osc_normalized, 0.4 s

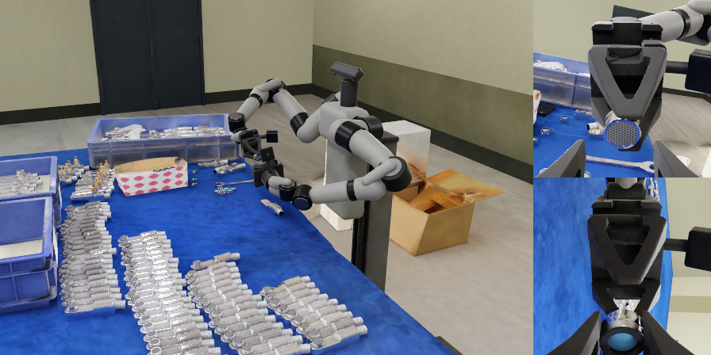R 327 -1 203, -2 97 -26, 17 26 95, 22. L 333 39 196, 1 -97 26, -98 4 17, 37. Camera 910 1703 780, -32 -88 -34, -94 34 0

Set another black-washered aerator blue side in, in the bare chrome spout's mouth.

[0.006, 0.005, 0.007, 0.000, -0.011, -0.005, 0.76, 0.000, 0.000, 0.004, 0.000, 0.000, 0.000, 0.18]
